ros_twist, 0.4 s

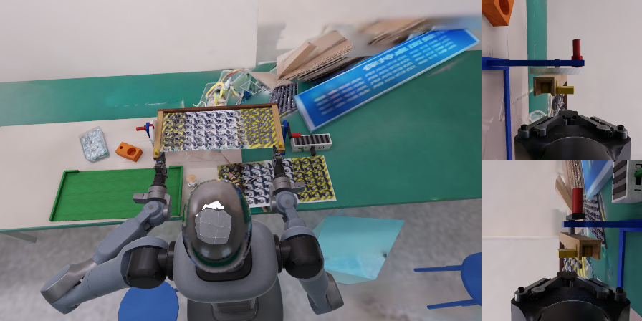R 511 -227 202, 99 2 -14, -14 0 -99, 0. L 503 278 203, 99 -1 -14, 14 -1 99, 0. Camera -116 -39 1245, 47 -3 -88, -6 -100 0

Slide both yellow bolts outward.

right_twist: {linear: {x: 0.001, y: 0.001, z: 0.002}, angular: {x: 0.00, y: 0.00, z: 0.00}}
right_gripper: {position: 0.000}
left_twist: {linear: {x: 0.001, y: 0.001, z: -0.002}, angular: {x: -0.01, y: 0.00, z: 0.01}}
left_gripper: {position: 0.000}
